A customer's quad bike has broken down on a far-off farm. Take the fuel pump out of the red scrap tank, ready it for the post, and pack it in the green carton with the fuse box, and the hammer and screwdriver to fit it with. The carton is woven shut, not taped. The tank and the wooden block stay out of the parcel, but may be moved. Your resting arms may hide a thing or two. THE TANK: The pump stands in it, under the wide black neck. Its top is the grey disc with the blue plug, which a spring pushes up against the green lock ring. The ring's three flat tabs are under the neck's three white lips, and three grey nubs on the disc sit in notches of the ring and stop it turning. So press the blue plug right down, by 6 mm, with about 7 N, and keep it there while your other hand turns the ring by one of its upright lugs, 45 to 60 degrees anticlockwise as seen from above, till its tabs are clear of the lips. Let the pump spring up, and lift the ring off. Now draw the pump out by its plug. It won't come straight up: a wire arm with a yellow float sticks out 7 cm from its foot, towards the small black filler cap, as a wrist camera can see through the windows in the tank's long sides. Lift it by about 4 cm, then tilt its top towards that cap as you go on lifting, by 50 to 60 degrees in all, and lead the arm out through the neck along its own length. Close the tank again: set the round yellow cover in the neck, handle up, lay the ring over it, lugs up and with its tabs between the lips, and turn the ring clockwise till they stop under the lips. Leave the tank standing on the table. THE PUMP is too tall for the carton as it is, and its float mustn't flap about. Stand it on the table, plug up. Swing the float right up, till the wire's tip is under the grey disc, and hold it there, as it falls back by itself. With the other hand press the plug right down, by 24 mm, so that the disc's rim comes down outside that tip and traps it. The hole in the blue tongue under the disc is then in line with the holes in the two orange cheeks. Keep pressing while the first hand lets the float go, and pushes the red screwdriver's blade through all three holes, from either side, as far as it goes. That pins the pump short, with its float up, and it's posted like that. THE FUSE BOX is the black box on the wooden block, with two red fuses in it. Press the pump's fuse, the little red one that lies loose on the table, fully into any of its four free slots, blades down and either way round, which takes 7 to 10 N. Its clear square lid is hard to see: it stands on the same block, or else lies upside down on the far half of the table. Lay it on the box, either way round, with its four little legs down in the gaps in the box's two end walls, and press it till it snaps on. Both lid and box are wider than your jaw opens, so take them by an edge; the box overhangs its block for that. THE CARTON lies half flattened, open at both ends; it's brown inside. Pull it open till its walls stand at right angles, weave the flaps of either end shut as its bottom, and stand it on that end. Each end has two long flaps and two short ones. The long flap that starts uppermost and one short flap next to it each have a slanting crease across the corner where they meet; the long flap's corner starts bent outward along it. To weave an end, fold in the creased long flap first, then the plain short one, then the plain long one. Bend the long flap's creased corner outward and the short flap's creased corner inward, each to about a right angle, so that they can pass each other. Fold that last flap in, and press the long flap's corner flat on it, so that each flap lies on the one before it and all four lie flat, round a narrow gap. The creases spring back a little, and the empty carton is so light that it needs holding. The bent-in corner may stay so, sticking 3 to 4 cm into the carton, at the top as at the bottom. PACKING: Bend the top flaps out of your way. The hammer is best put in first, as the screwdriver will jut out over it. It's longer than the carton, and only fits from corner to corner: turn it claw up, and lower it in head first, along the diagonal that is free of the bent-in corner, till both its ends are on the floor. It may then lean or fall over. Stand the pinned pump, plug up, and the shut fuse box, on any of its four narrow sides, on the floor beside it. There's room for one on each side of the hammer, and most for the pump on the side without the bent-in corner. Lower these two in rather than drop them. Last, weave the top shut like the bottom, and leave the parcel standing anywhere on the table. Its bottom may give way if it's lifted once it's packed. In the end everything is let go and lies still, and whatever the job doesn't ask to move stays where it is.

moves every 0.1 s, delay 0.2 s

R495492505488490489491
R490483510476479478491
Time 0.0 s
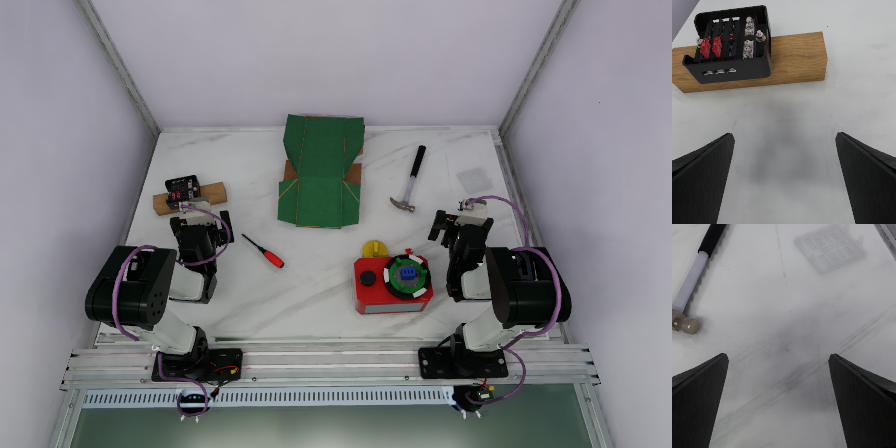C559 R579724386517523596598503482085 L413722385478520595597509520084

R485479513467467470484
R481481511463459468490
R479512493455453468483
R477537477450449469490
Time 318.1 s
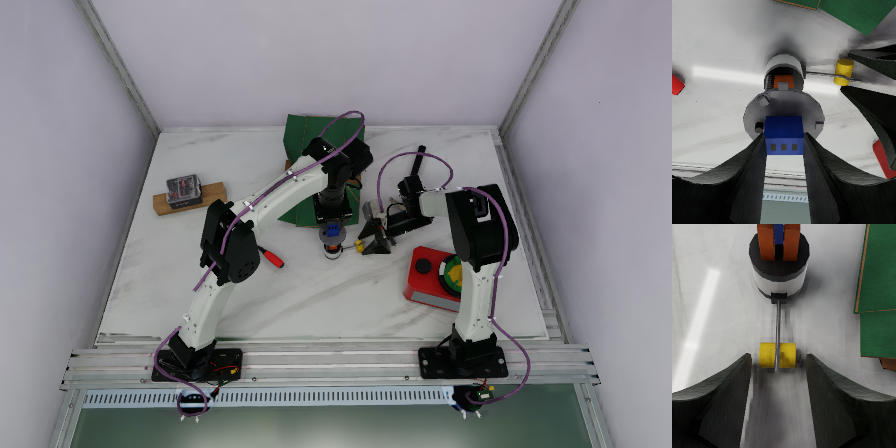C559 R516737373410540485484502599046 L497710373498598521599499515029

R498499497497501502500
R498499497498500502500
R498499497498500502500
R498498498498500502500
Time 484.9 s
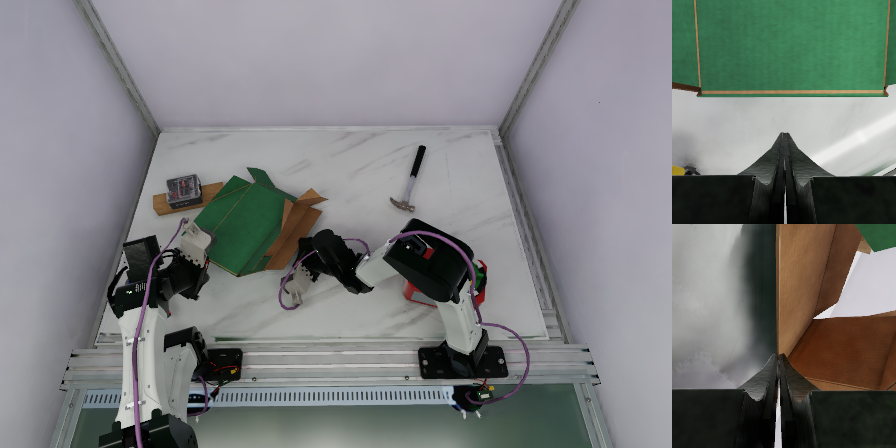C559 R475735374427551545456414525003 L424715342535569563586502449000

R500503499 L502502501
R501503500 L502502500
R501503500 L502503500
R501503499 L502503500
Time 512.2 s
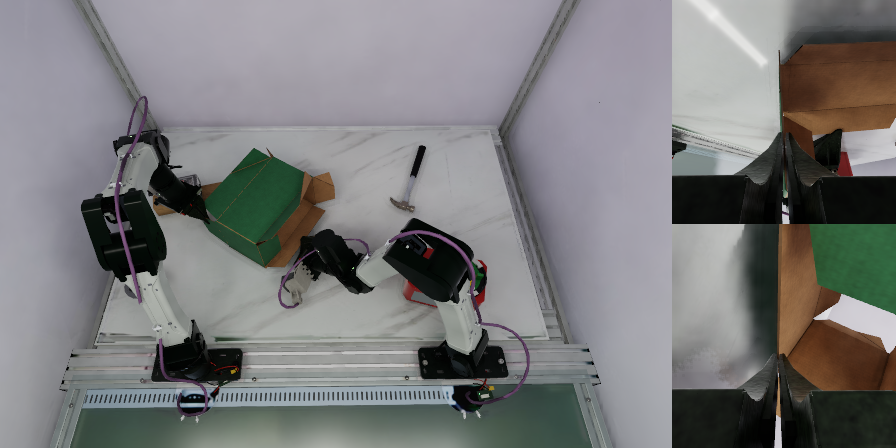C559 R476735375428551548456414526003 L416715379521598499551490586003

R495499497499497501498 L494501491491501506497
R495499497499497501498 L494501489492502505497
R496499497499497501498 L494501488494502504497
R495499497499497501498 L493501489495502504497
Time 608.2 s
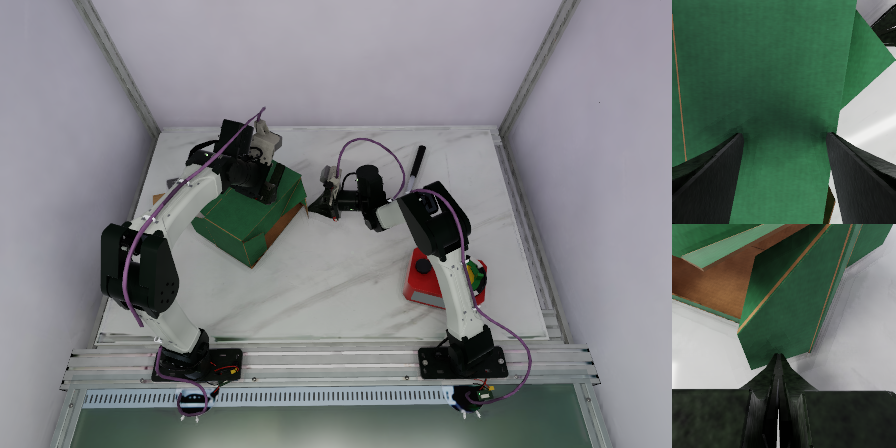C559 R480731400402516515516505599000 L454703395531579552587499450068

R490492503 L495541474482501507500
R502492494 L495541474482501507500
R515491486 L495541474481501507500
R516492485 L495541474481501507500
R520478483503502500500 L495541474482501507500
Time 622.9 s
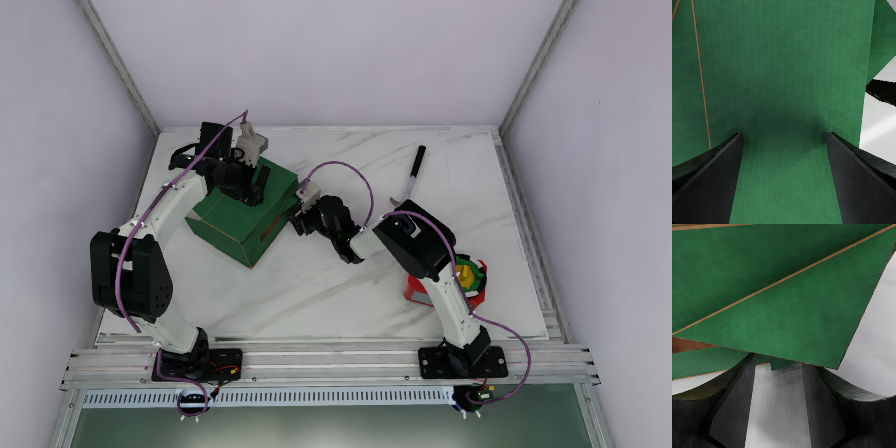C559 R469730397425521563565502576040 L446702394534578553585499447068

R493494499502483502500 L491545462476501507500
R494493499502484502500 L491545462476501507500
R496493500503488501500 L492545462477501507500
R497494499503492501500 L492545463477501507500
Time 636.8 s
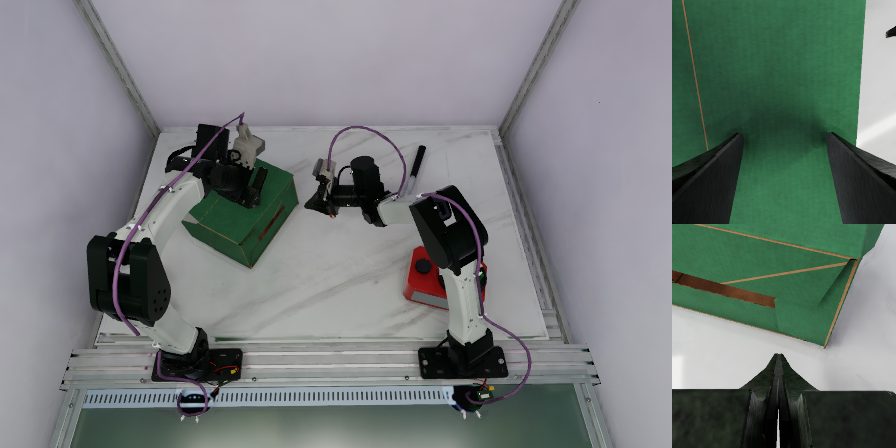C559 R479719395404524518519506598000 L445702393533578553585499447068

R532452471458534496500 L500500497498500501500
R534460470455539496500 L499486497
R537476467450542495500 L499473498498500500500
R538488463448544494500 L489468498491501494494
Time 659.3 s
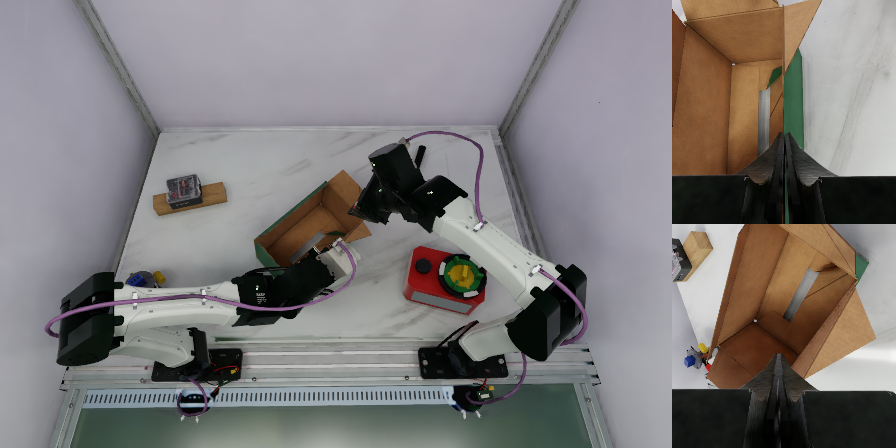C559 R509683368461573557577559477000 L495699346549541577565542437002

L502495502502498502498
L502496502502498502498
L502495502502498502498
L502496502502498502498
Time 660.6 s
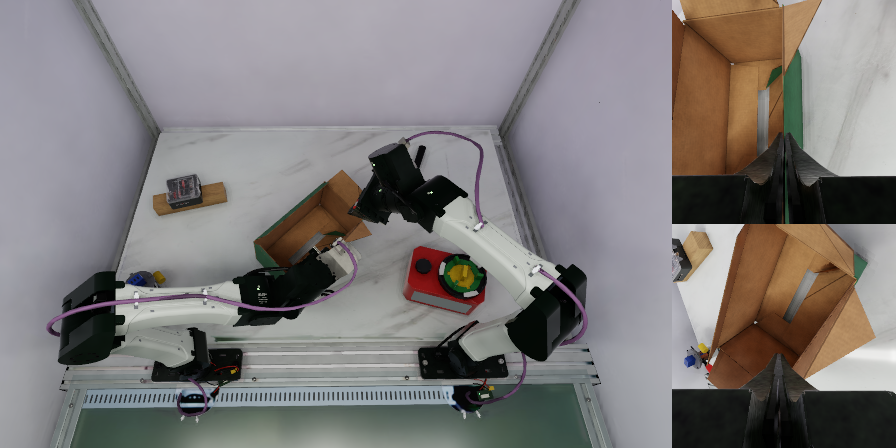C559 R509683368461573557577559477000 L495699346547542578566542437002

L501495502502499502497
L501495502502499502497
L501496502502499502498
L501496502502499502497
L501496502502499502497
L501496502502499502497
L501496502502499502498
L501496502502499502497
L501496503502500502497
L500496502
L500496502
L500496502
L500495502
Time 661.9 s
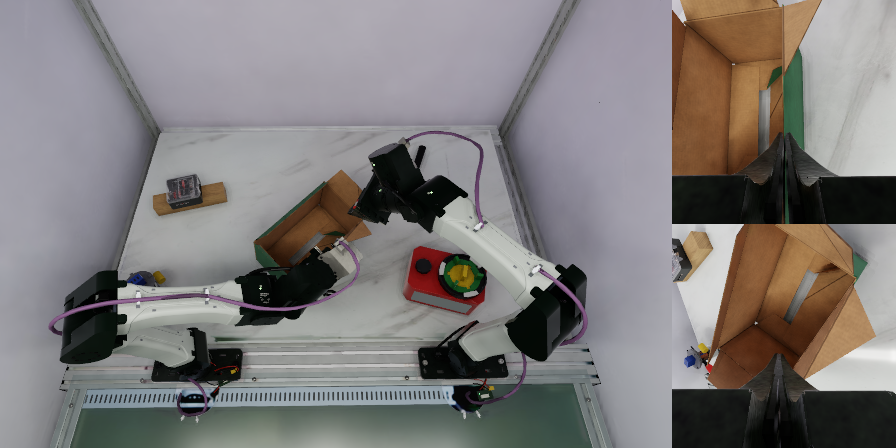C559 R509683368461573557577559477000 L495699346546542578566542438002

L500494501501500500498
L500493501500500499497
L500492501
L500492501498500497497
L500491501497501495498
L500491502496501493498
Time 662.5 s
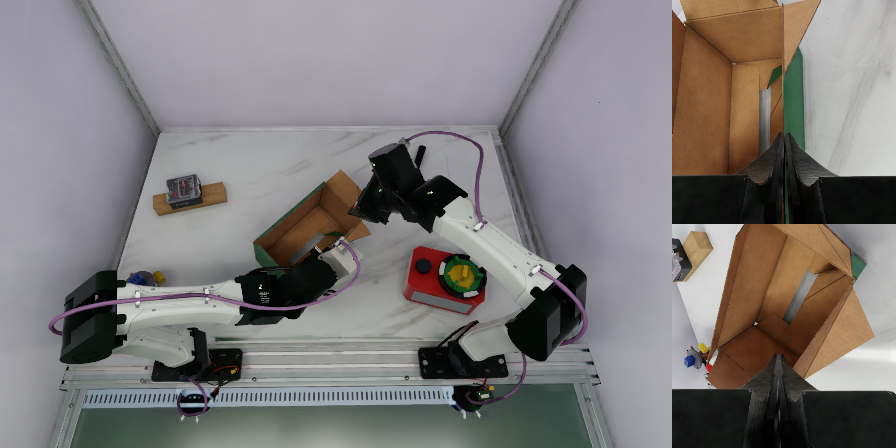C559 R509683368461573557577559477000 L495699346546543578566543438002

L501491501495502491498
L501491501494502490498
L502491500493503489498
L502492500494503490498
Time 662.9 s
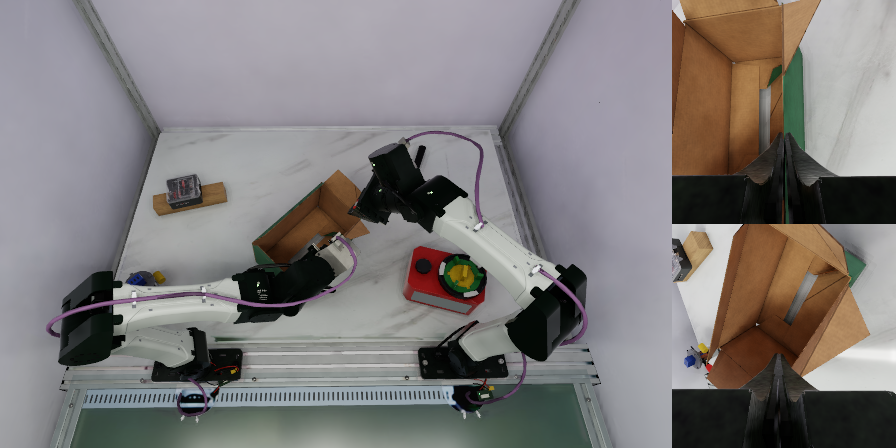C559 R509683368461573557577559477000 L494698347546544577568539438002

L504492499495503491498
L506494496499504495498
L508496495503504499498
L509497494506504503498
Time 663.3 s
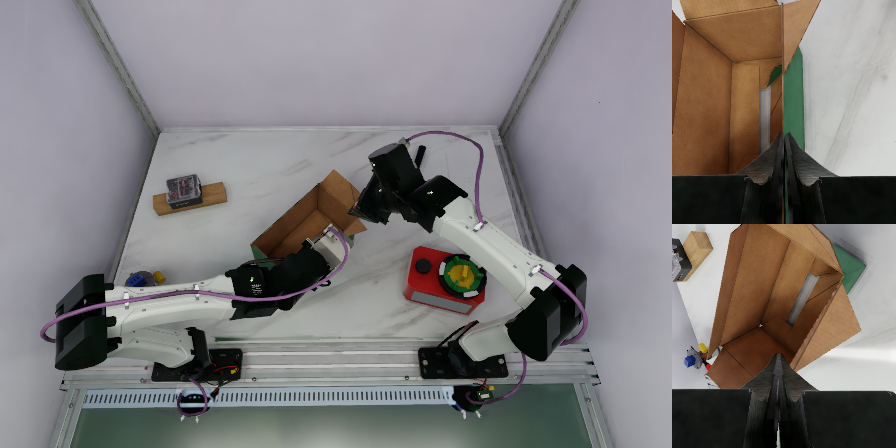C559 R509683368461573557577559477000 L492698348547545576571533437002

L509499495508503506498
L509500496510503508498
L508500498511502509498
L506499500509502507498
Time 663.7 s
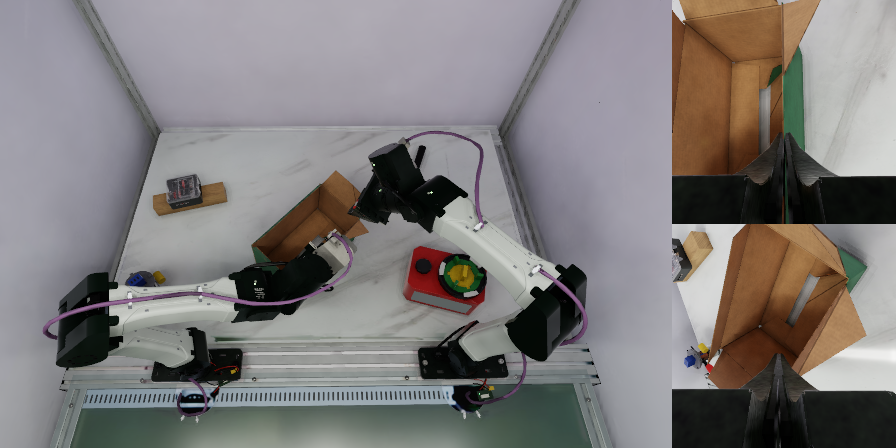C559 R509683368461573557577559477000 L494698346546544577569537438002

L503498502506501504498
L502497503504501502498
L502497503
L502497503
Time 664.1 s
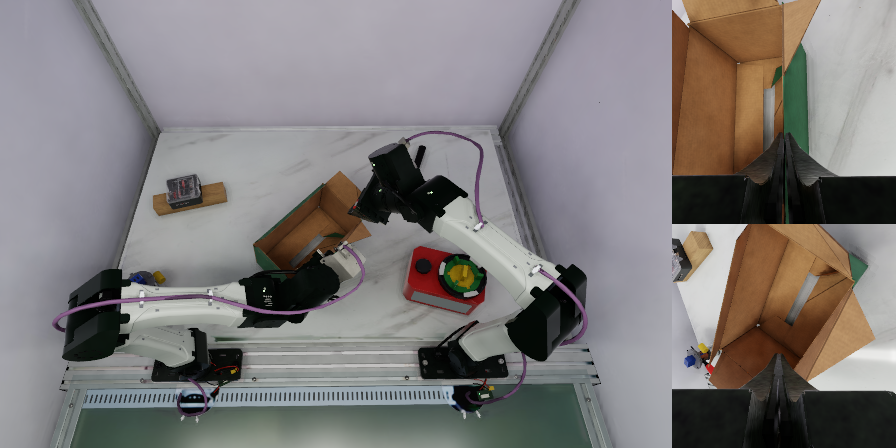C559 R509683368461573557577559477000 L495699345544542579565545440002

L502497503
L502497502
L503497502
L503497502
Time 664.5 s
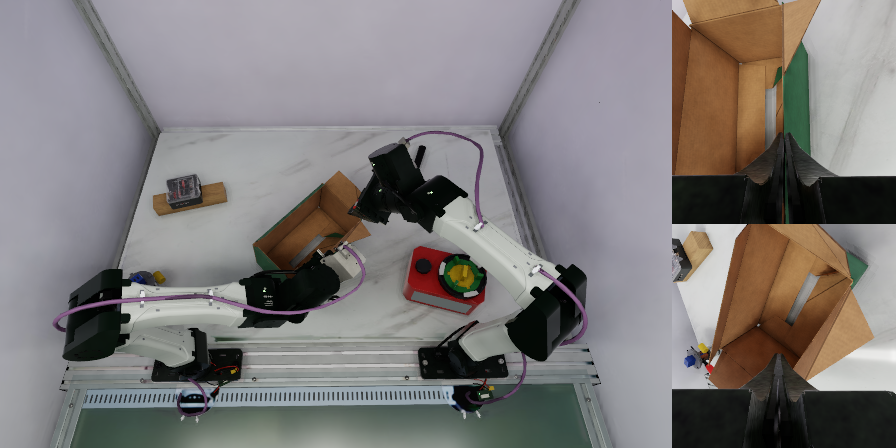C559 R509683368461573557577559477000 L495699345543542580565546440002

L502497502
L502497502
L502497502
L502497502
L503497501
L503497501
L503497501
L502497502
L502497502
L503497501
L503497501
L503497501
L502497502
L502497502
L502497502
L503497501
L503497501
L503497501
L499497504499501497498
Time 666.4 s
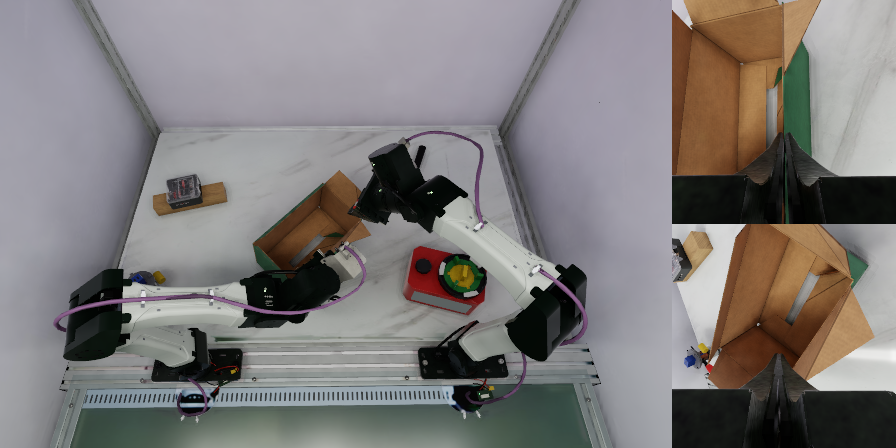C559 R509683368461573557577559477000 L495699346543542580564547440002

L496497506497501495498
L494497507495501493498
L491498507493501492498
L490499506493501491498
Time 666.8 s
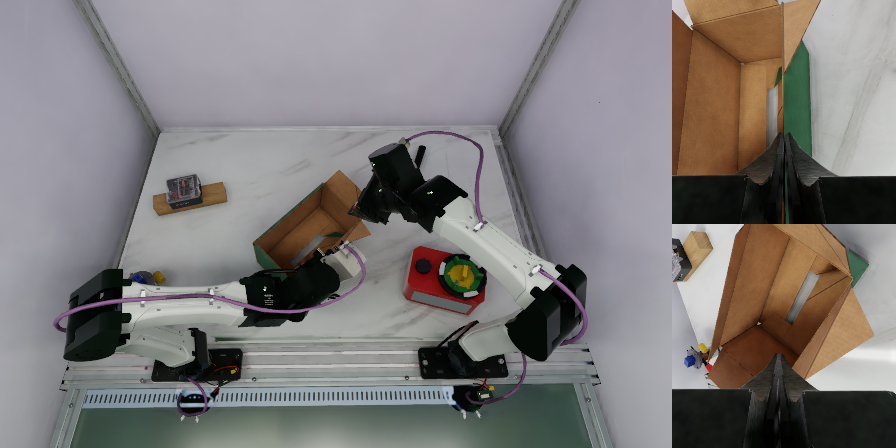C559 R509683368461573557577559477000 L495699347544542579565546440002

L489500505492501491498
R493508509 L493500502494501493497
R485517517 L496501499495501495497
R477524526 L498502497497501496497
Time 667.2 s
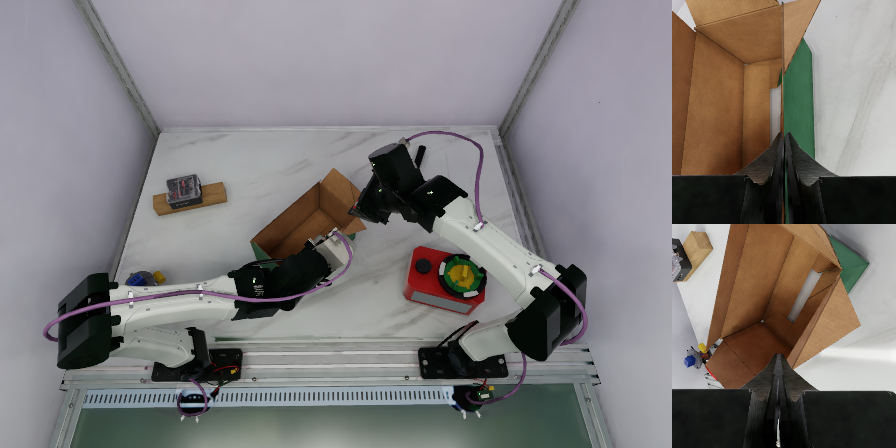C559 R509683368461573557577559477000 L492698350546544577567540438002

R472528530 L498502497497501496498
R471525531 L498502497497500496498
R470519532503500503500 L498502497498500497498
R477506525504500504500 L498502497498500497498
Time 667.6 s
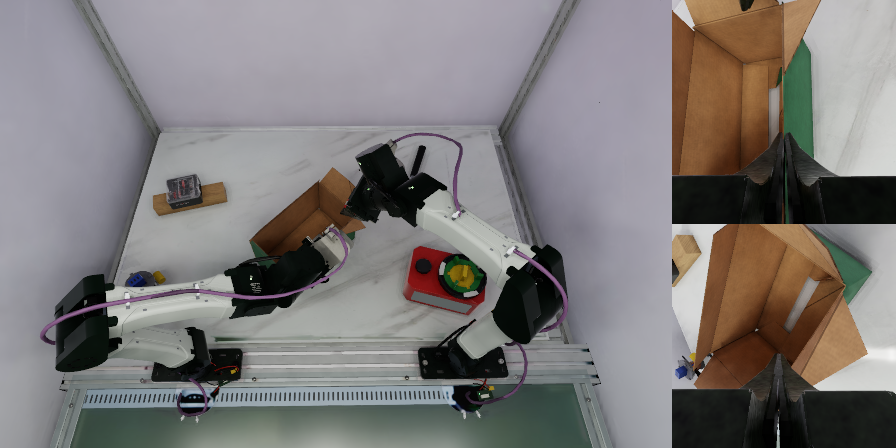C559 R504692374463576554579556475000 L491698350546544577568538437002

R477503524505501504500 L499502497498500497498
R479501522505501504500 L499502497498500497498
R478503522504501503500 L499502497498500497498
R483504518503501502500 L499502497498500497497
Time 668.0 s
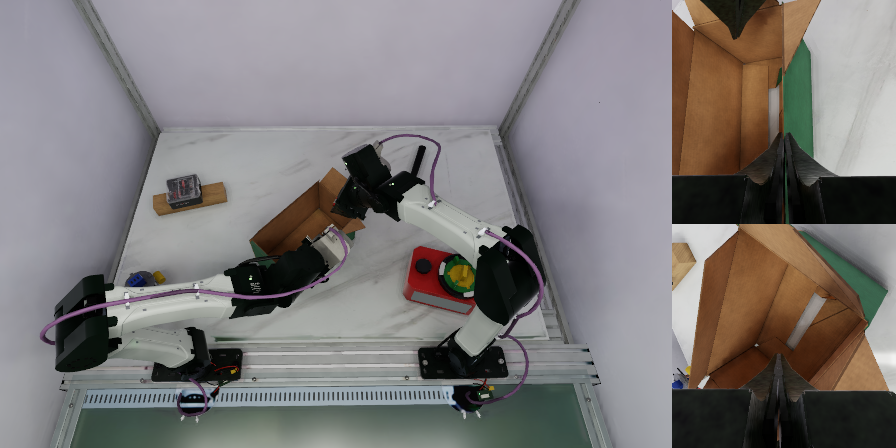C559 R498699380463576554579557475000 L491698350546544577568538437002

R486504515503501502500 L499502497498500497497
R488501513503501502500 L499502497498500497497
R488500514503501502500 L499502497498500497497
R488500513503501502500 L499501498
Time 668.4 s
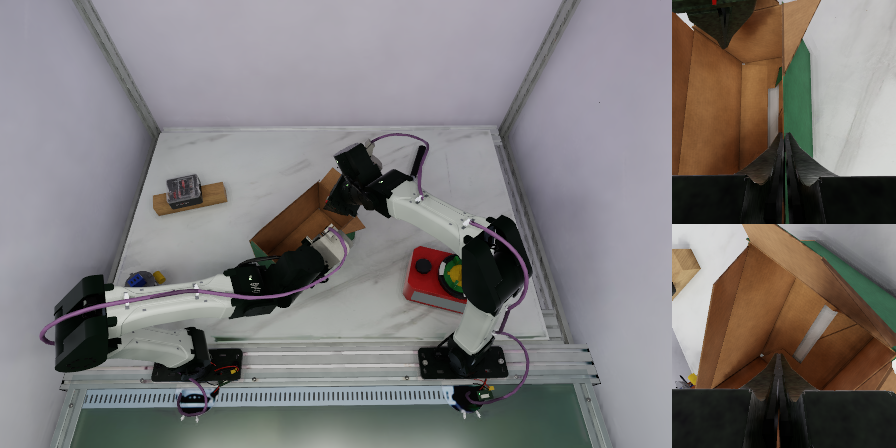C559 R494702384462575554578557475000 L491698350547544577568537437002

R489501512503501501500
R490501510
R490500511503501501500
R490500511503501501500
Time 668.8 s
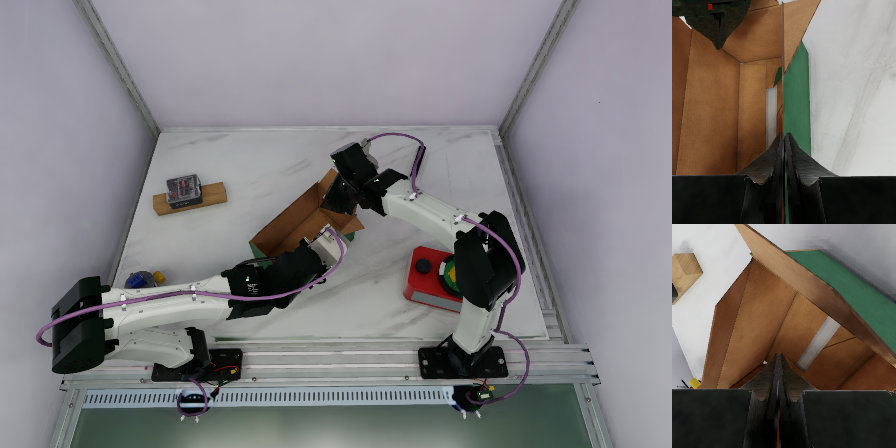C559 R492704387462575555578558476000 L491698350547544576569536437002

R493499510
R494498508
R496496506
R496495506
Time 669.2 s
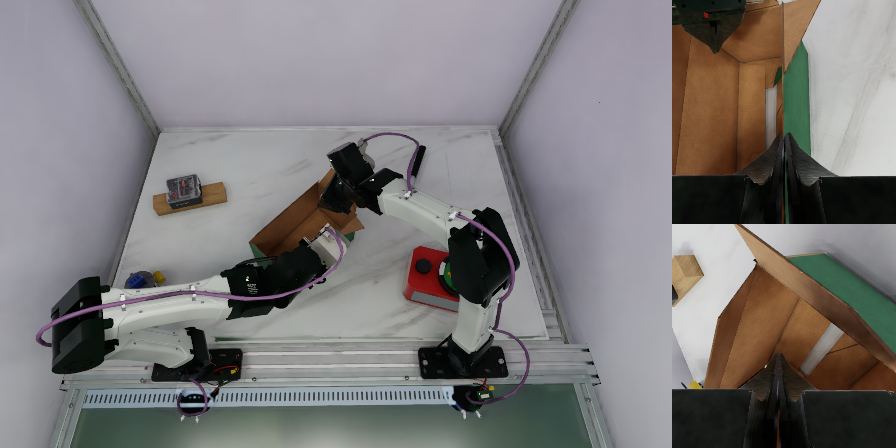C559 R490705388462574555578558476000 L491698350547544576569535437002

R496496506
R496496506
R496496506
R496496505
R496496505
R497497505
R498497504
R498498504
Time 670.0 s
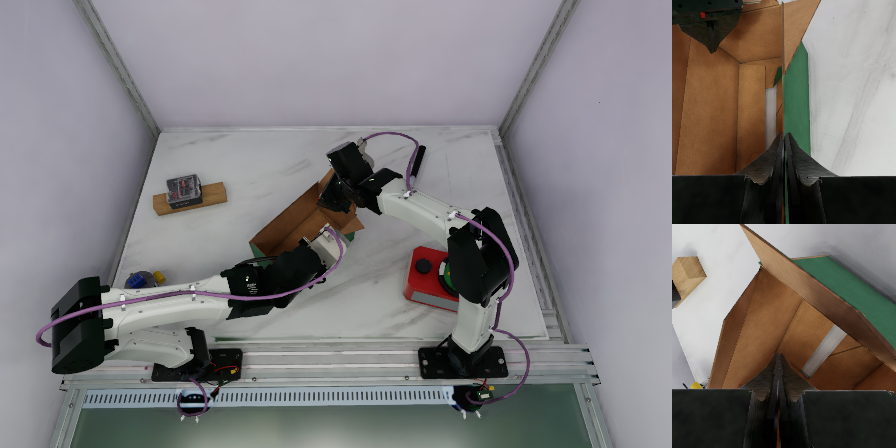C559 R490705389461574555578559476000 L491698350548544576569535437002

R498498504
R498498504
R498498504
R498498504
R499498503
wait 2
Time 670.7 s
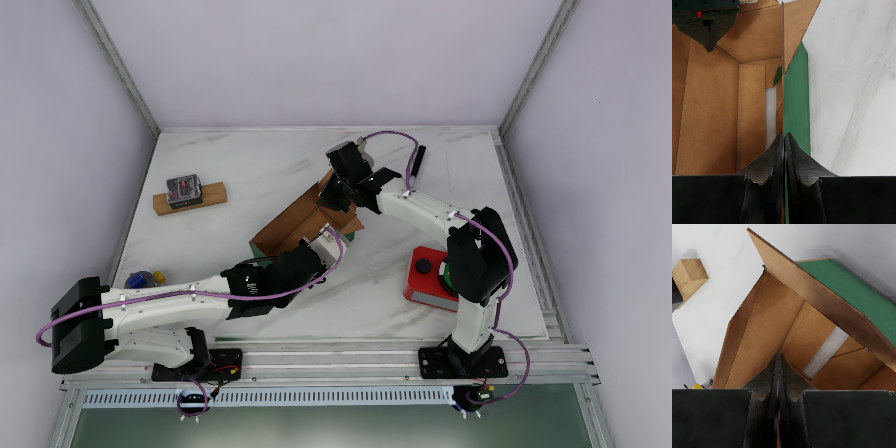C559 R489704389461573556577559476000 L491698350548544576569535437002

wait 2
R490496505
R481491511
R476489515
R479493514
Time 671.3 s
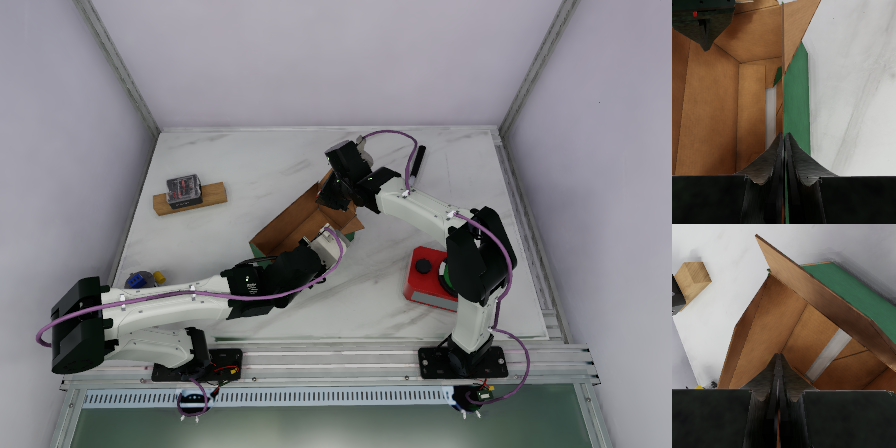C559 R488703391461572558577560477000 L491698350548544576569535437002

R484500512496501497500
R484502513496501498500
R485505512497501498500 L502502499503500504497
R487507511 L503503497506500507497
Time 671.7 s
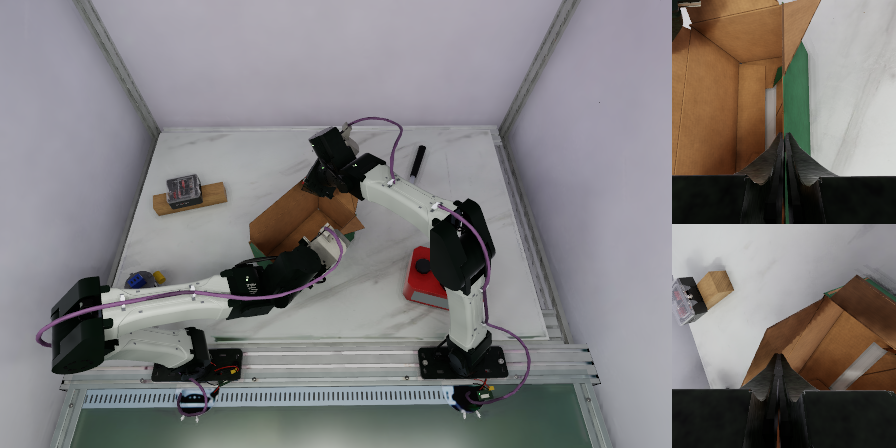C559 R480699396460571558576561478000 L491698350547544576569535437002

R490510509 L504504496509500511497
R492511508 L505505496511501513497
R497510505 L505506496511501514497
R500507502 L505506496511501515497
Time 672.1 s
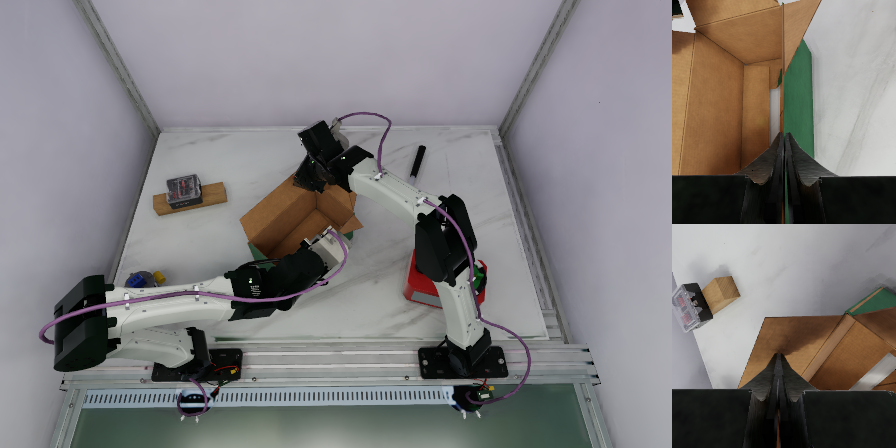C559 R474700401461572558577560477000 L491698350544542579569540440002

R502505499 L505506496511500515498
R502505499 L504506495512500515498
R506501495 L503505496509500512498
R509497492 L501504497505500508498
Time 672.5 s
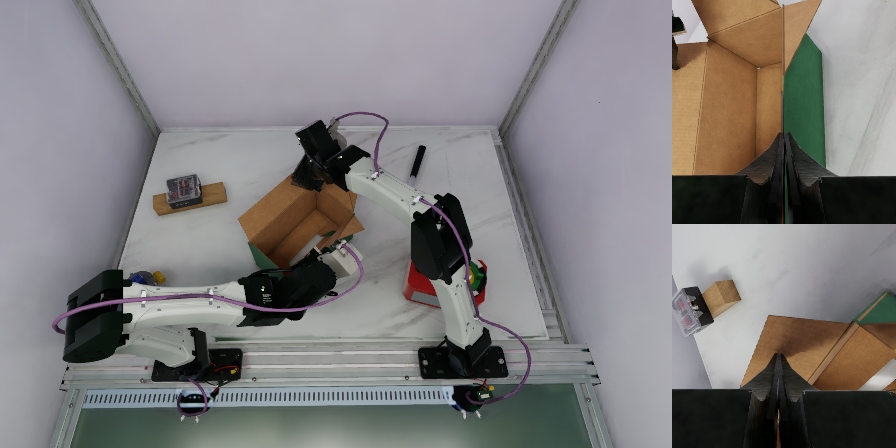C559 R473701402461572558576560477000 L492699349539539583564554445002

R511494490 L500503498502501505498
R513493488 L500503498501501504498
R515491487 L501503498501501504498
R516489485 L501503498501501504498
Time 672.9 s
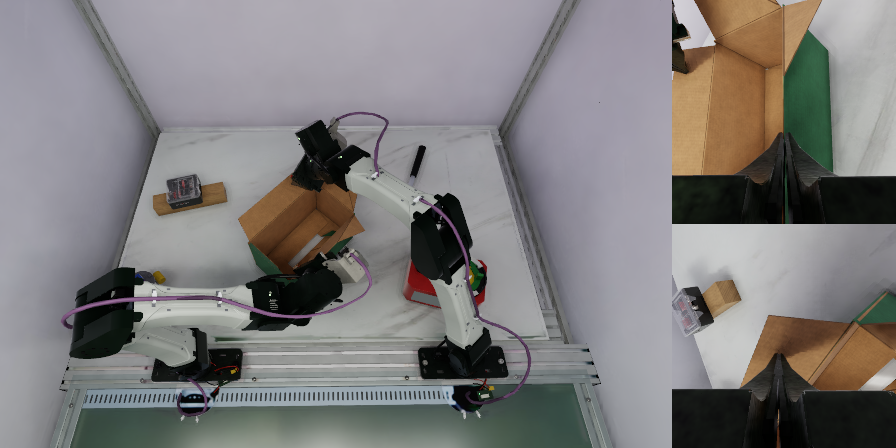C559 R473701402461572558576560477000 L493700348537537585561560448002

R517486485 L501503498501501504498
R517485485 L501503498501501504498
R517487485 L501503498501501504498
R516491487 L501503498501501503498
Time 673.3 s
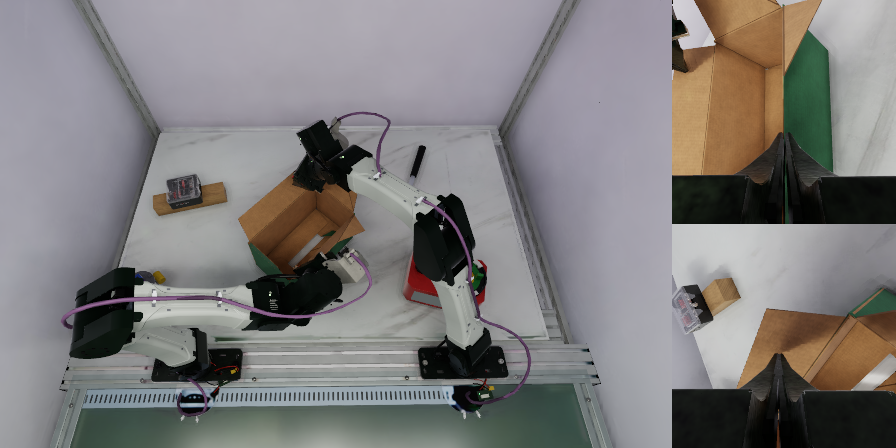C559 R474700401461572558576560477000 L493700348537537585561560448002

R514495488 L500503499501501503498
R513497489 L500503499501501503498
R513498490 L500503499501501503498
R513498490 L500503499501501503498
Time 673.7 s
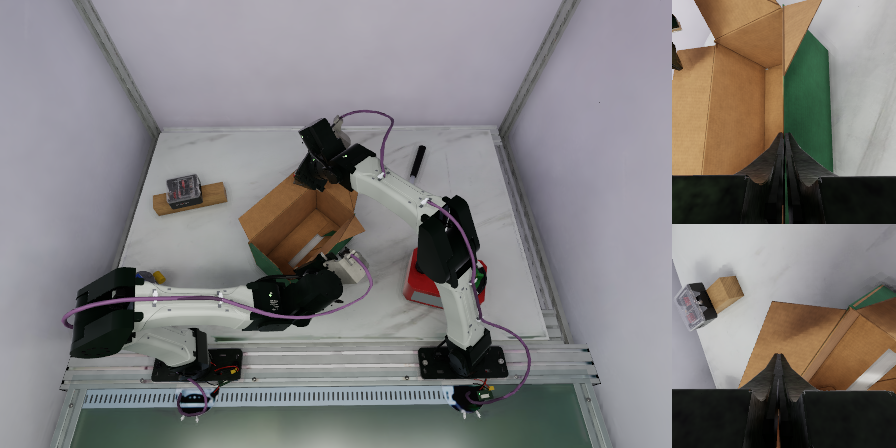C559 R475697400461571558576561477000 L493700348537537585560560448002

R512497490 L500503499501501503498
R512497490 L500503499501501503498
R512497490 L500503499501501503498
R513497490 L500503499501501503498
R512497490 L500503499500501503498
R511496492 L500503499
R509495494 L500502499
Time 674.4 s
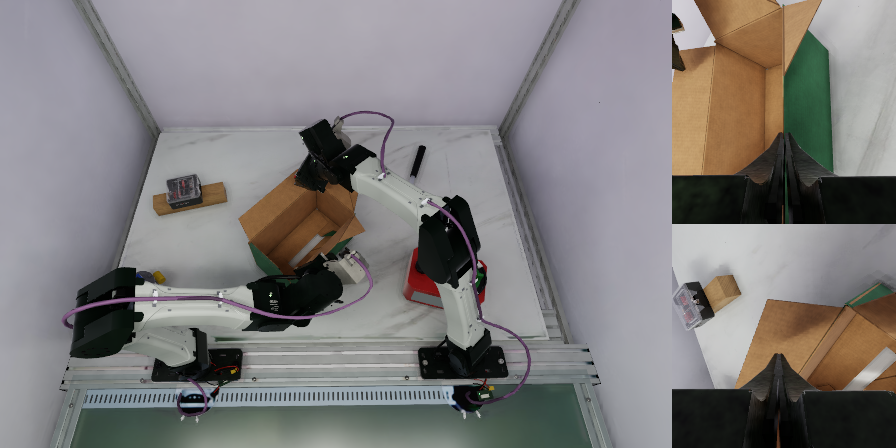C559 R476698399461572557577560477000 L493700348537537585560561448002

R508496495 L500503499
R508497495 L500503499
R508496495 L500502499
R508496495 L500502499
R508496495 L500503499
R508496495 L500503499
R508496495 L500503499
R508496495 L500503499
R508496495 L500503499
R508496495 L500502499
R507496495 L500502499
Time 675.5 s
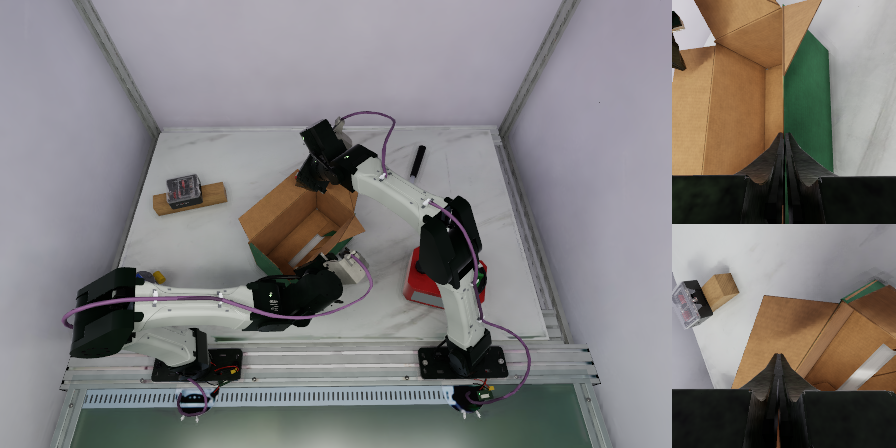C559 R476698399461572557577559476000 L493700348537537585560561448002

R504497496 L500502499
R502500498 L500502499
R501503500 L500502499
R501505500 L500502499
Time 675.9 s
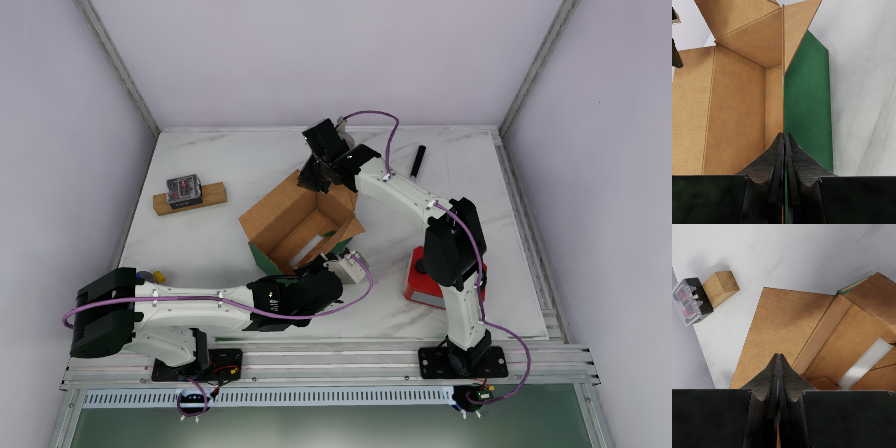C559 R478696397461572557577560476000 L493700348537537585560561448002

R501504500 L500502499
R505488493 L500502499500500502514
R511472486 L500501500500500501513
R518456481 L500501500500500501526
R522441481502501500500 L502493501501499497515
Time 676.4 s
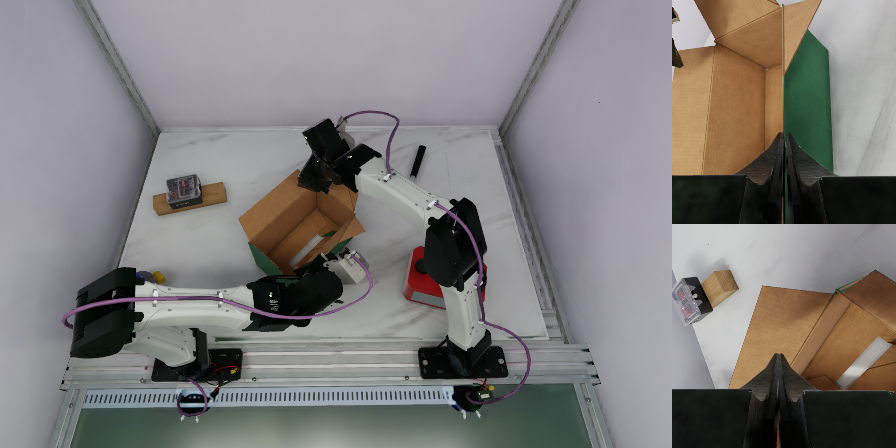C559 R478696397462573557577559476000 L493700348537537585560561448003

R537447496504503494514 L500484493502499495511
R552461510506504488512 L497479484503499495500
R569493523505505480523 L493468477503499495500
R582519530504506475512 L489456475504497494500
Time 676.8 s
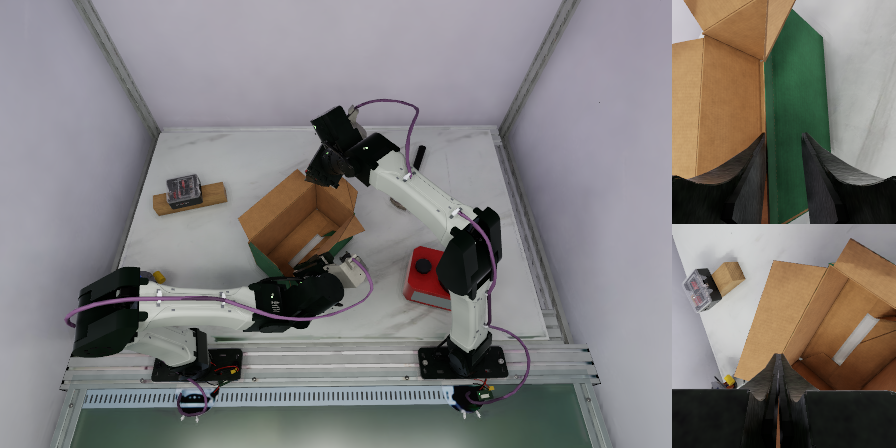C559 R485681392463573558578558476007 L492704346537541583556562445028

R582536531503505473520 L487440480504495494500
R579546527501503472512 L489425483504494494500
R572551527501502474518 L490427495500504504508
R567551531502501475511 L486437506495513515508
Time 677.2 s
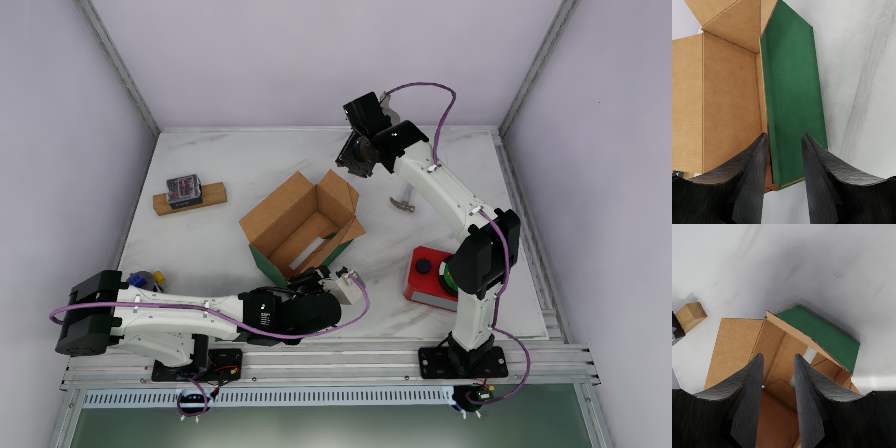C559 R509684400483576562585543470031 L491698337540543581553562442028

R564554532502501477508 L484452514491528525516
R561554533502500478500 L487461518489540531511
R555558533502500480500 L492464515491554527518
R550565531500500481500 L498463510494564520511
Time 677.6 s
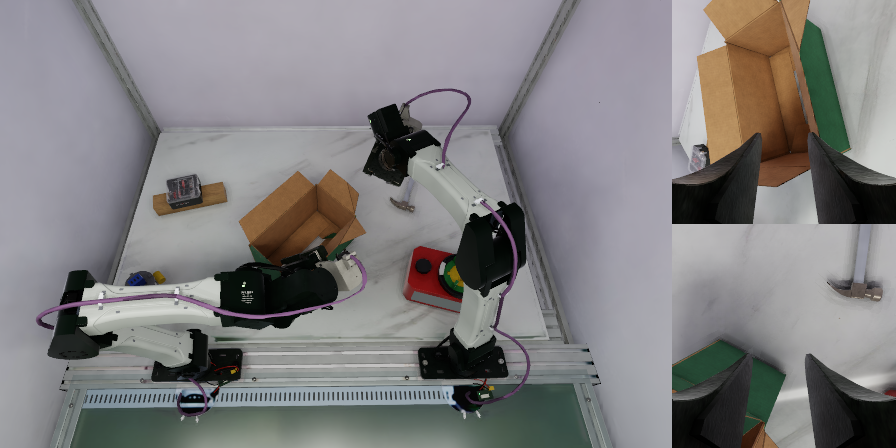C559 R530699405504580560592522466045 L488683339542554573539562432042

R543573529498500483500 L502461507501570508511
R540577527497499484500 L507456505508573497500
R527558521498499488500 L512453502516571486500
R515536515500498492500 L516449500523568478500
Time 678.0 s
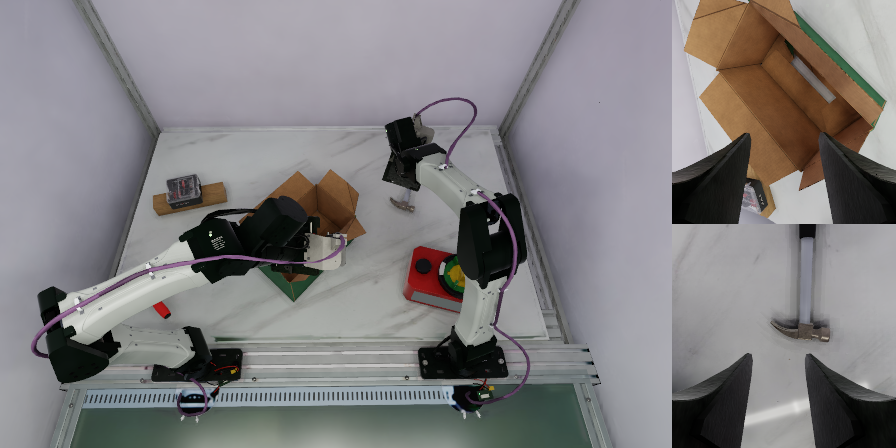C559 R545715411517578560593507464045 L482679347554573542491554416058

R505516512501498496500 L520452494522552478500
R502509510502499497500 L520457490519537482500
R502511507 L518465488515524487500
R502512505 L514470491512515491500
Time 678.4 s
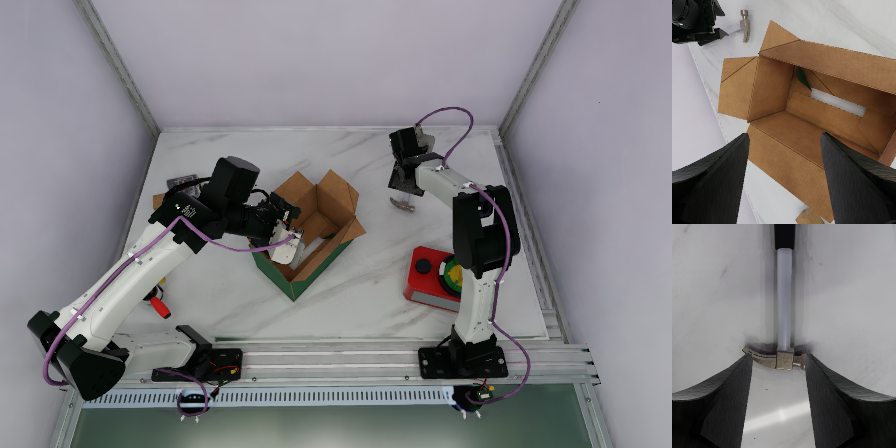C559 R550724414522578559593501464045 L480674351576564514461562432059

R502512504 L509473495511509493500
R502513504499499497500 L507475497510506494500
R502513503498499497500 L506475498509505494500
R502513503498499497500 L505475499509505494500
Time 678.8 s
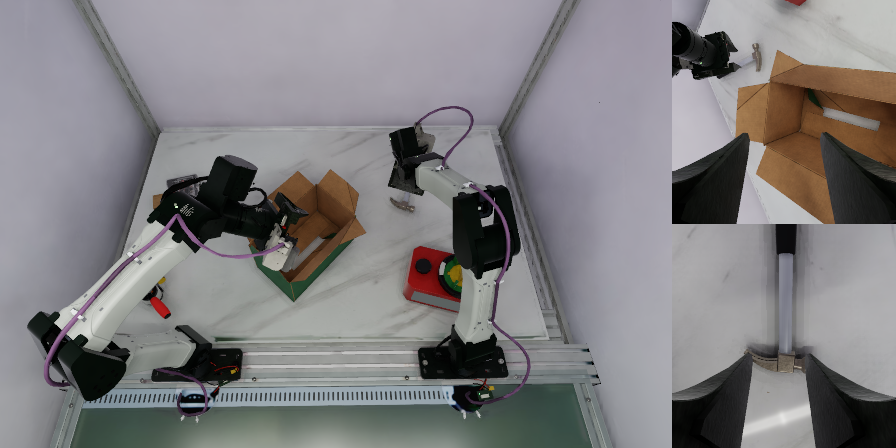C559 R551724415522577560593501464045 L483672349580559507456566439059

R502513503498499498500 L505475499509505494500
R502513503498499498500 L505475499509505494500
R502513503498499498500 L505476499509504494500
R501513503498499498500 L505476499509504494500
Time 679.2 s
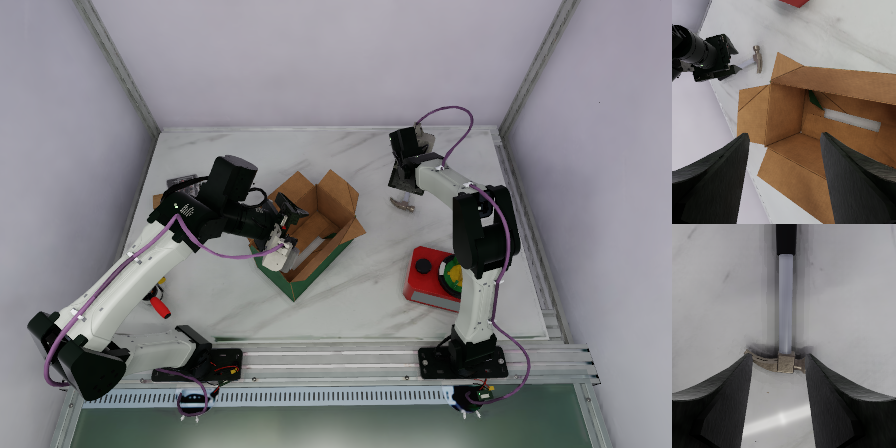C559 R551724415522577560593501465045 L483672348580559506456567440059

R501513503498499498500 L504476500509504495500
R501513502 L504476500509504495500
R501513502 L504476500509504495500
R501513502 L504476500508503494500
